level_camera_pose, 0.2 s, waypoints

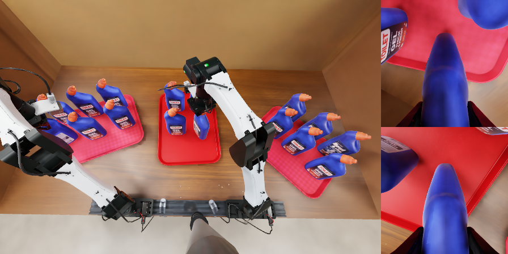R 50 620 355, -1 100 1, 87 1 49, 36. L -562 613 296, -4 100 4, 58 6 -82, 36. Camera 811, 1 91 42, 100 -1 0
R513655339499600501587501549036 L360653324496600504558506418036

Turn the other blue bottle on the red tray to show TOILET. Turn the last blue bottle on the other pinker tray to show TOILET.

R512649339496600507572498570000 L359648325493599507589509455000
